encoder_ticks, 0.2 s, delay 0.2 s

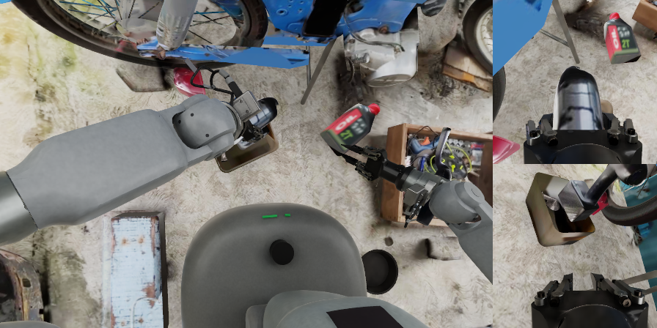R joints -76 28 10 109 -15 4 -27, 379 -192 243, 46 58 -67, 81 2 58, 27. L joints -33 -39 93 -108 -85 33 -3, 451 89 312, 25 -40 -88, -84 -55 1, 68. Camera 298 201 1021, 5 -13 -99, 0 -99 13
1184,2371,2167,3292,1872,2092,1745,27,1675,1603,3103,815,1082,2418,2009,68

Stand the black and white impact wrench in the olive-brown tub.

1184,2371,2167,3292,1872,2092,1745,28,1641,1566,3149,825,1062,2368,1992,27
